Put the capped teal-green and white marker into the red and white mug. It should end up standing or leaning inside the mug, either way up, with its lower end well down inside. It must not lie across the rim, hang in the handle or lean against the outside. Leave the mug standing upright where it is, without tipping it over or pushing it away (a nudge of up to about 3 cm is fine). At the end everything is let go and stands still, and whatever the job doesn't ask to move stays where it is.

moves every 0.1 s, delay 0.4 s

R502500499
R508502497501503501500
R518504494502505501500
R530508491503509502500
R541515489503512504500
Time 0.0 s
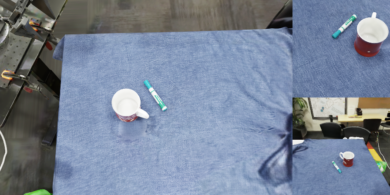C572 R430661354571565475467500406074

R549521487503516504500
R555526486503519503500
R560532485503522502500
R563539486502523501500
R564546488501524500500
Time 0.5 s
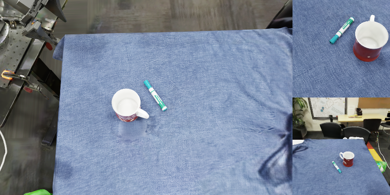C572 R442664351567568471459501409074

R562552490500524500500
R559557493499525499500
R555559495498524498500
R548561497497523497500
R540560499496521496500
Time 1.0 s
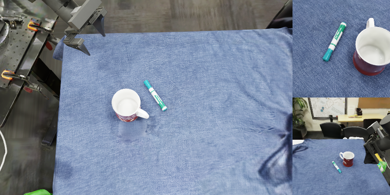C572 R465677348557571459441502419074

R533556499496519496500
R525549499496516496500
R519538499496513496500
R512526498496510497500
R506515498497507498500
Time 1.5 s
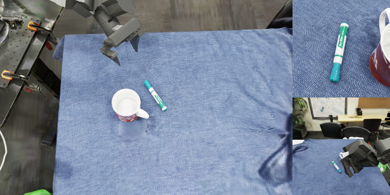C572 R486701349546570445423501436074

R503509497498505499500
R501509498498503500500
R500510498
R498512499
R497513500499501503500
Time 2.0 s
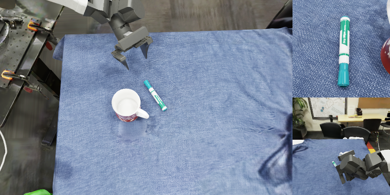C572 R492711349542566438416502446074

R497513500
R498511501
R499506501
hold
R500497500
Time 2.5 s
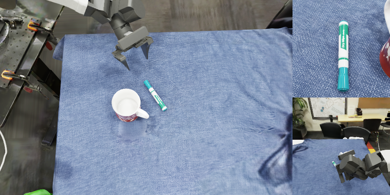C572 R492711348542565436415502447074

R500497500
R499498500
R499498500
hold
hold
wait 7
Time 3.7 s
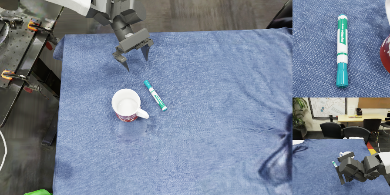C572 R492714349540565436415500447074

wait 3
R507503487500500499488
R514507475500500499488
R516509473
R515520469501500501496
R509529470501500504492
R508532475502499505500
R505531482502498505500
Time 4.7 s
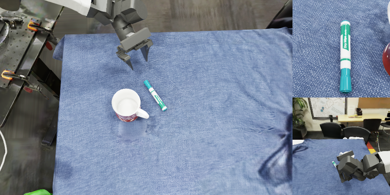C572 R495711347542564436415503447060

R503525488502497505500
R502523490502498504500
R502522491501498504500
R501523491501498504500
R499525490501498504500
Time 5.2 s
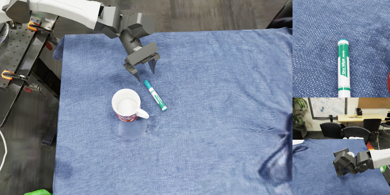C572 R500715337542563435414504449056

R499526489502499504500
R500526489502499504500
R500523490501499503500
R498521492501499504500
R496519494501499504500
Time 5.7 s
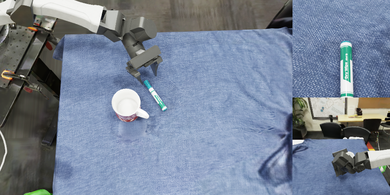C572 R502718336542564435415503448056

R497519495501499503500
R496519495501499504500
R496519495501499504500
R496518496501499503500
R498513497
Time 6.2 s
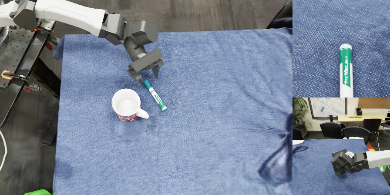C572 R503719334542563435415503448056

R500504499
hold
hold
R501503500501500499492
R500505500501500499492
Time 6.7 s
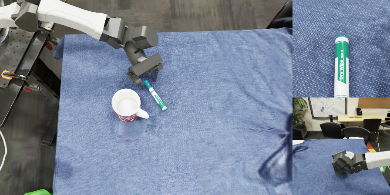C572 R502723333540565436415501447056

R500505500501500500460
R500506501501500500460
R499505501501501500464
R500505503501500500485
R500505504501500500487
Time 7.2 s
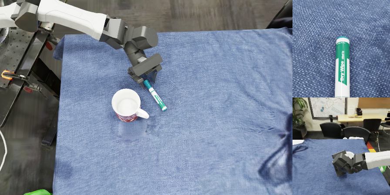C572 R502723333541565436415501447040

R500505504501500500487
R500505504501500500487
R498491507
R497476509502500499490
R495458514503501498490
R493441517504501496490
R492420522507502492490
R496424519505501491490
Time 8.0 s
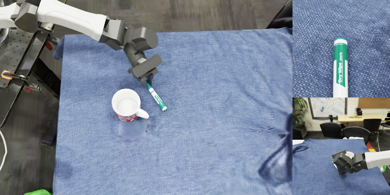C572 R502723332541565436415501447013

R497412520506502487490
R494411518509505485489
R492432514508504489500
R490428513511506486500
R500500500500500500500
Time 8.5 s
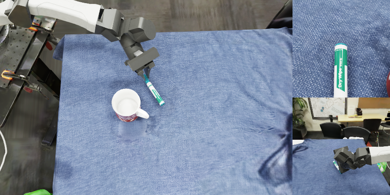C572 R501709337543567440414510450000

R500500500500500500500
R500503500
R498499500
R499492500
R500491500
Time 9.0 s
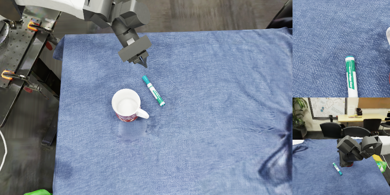C572 R501699340547568444414521454000

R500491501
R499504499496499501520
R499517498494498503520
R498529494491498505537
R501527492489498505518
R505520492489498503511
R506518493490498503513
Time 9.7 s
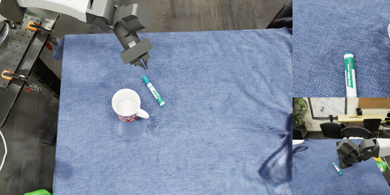C572 R500703340545569444413519454012

R505516494491499503515
R504513494492499502509
R504510494493499502500
R503504495494499501500
R504502495495500500500
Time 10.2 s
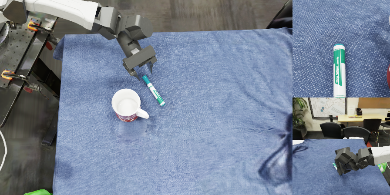C572 R499715338542568440414509450052

R504502495496500500500
R504503495496501500500
R504505494497501500500
R505503494497501499500
R506496493497500498500
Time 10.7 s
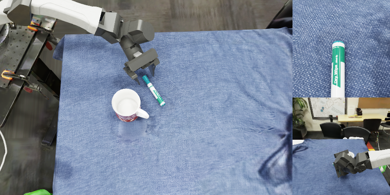C572 R500720337542566438415505448056

R506496496498500498500
R506496497
R505496497
R505496497
R505496497
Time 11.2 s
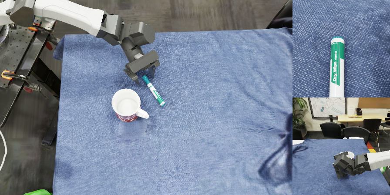C572 R500723337541566437415504448056

R504496498
R502496498
R501496498
R501497498
R500497499
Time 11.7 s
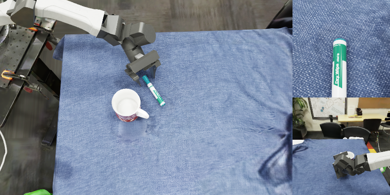C572 R501723336542566437415504448056

R499498499
hold
hold
R499500500500500500492
R499502500500500500492
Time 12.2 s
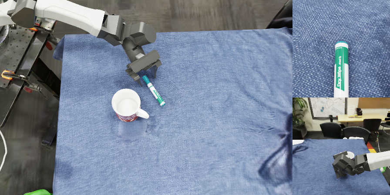C572 R502722336542565437415504448056

R500504500500500500489
R499505500500500500495
R498507500500500501493
R497509500
R497511501
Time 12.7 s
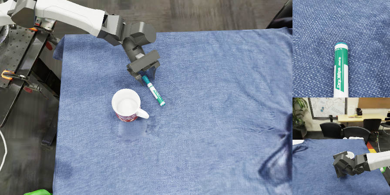C572 R502722336542564436415505448045

R496513501
R496513501
R496513501
R495513501
R495512501
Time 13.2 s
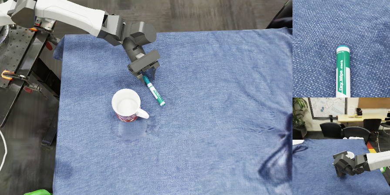C572 R503722336543563436415506448037

R495511501
R495511501
R496510501
R497508501
R497508501
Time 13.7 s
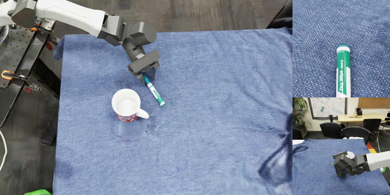C572 R503722336543563436415506448037

R497508501
R500500500500500500500
hold
hold
hold
R500500500500500500463
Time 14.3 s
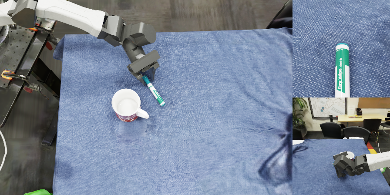C572 R502723336543563436415505448037

R500500500500500500463
R501500501501500500476
R501500502501500499487
R501499501501500499487
R501500501501500499487
hold
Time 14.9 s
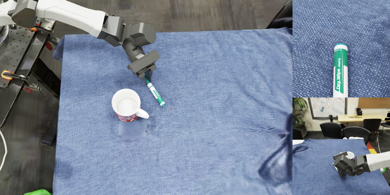C572 R502723335542563435415504448014

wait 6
R502492501500500498490
R504483500500500497490
R506472500500500495490
R508460500499499493490
R509445499499499490490
R511430499498499487490
R511421498502501484490
R510426496501502485490
R508426495505504485490
R504429494510506486490
R500429495515508485490
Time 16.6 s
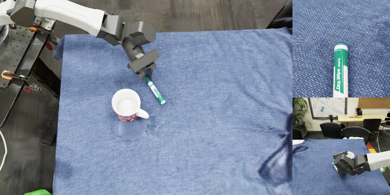C572 R503720336544563437415508448014

R495427495518509484490
R489428497520510485490
R485425498521510485490
R485419498521511484490
R488428499514508487490
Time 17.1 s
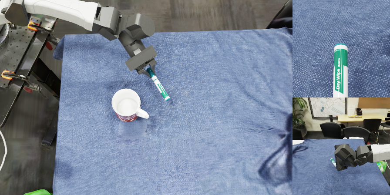C572 R505706336550566444414528457013

R486429497514508487490
R482431496515509487490
R477433493518510487490
R475431487519512486490
R476434484520512486490
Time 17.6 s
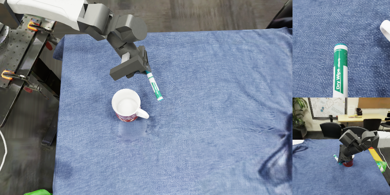C572 R502695335551573454414545476013

R476440485520512487490
R478447488521512488490
R480450491521512488490
R481449493520511488490
R482447493519512487490
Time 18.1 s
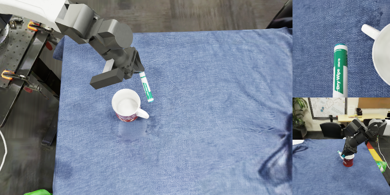C572 R495683329553578467418557505013

R483448493519512487490
R483452492520512488490
R483458493521511490490
R483464494521511491490
R484466495521510492490
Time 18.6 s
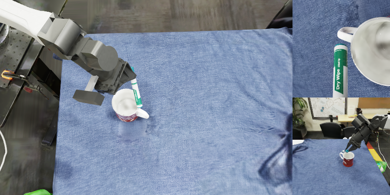C572 R490680324554582481425557533013

R485467497521510492490
R488466500514507493490
R489468501513506494490
R489467501512506494490
R490467500512506493490
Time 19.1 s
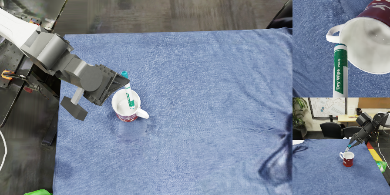C572 R485676319558581496437549560013

R488469498513506493490
R487468497514507493490
R489464497511506492490
R493460499505504492490
R496458500499502492490
